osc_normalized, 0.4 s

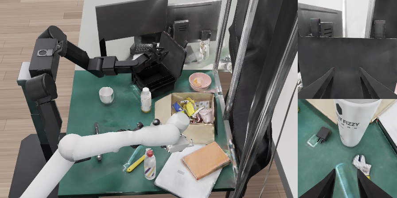R 489 -260 94, 53 40 -75, 62 -78 2, 38. L 669 322 270, 82 57 0, 57 -82 0, 42. Camera 484 -1545 1769, 3 69 -72, 100 -4 0

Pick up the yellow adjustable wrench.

[-0.187, -0.497, -0.067, -0.113, 0.160, 0.003, 0.23, 0.000, 0.000, 0.000, 0.000, 0.000, 0.000, 0.12]
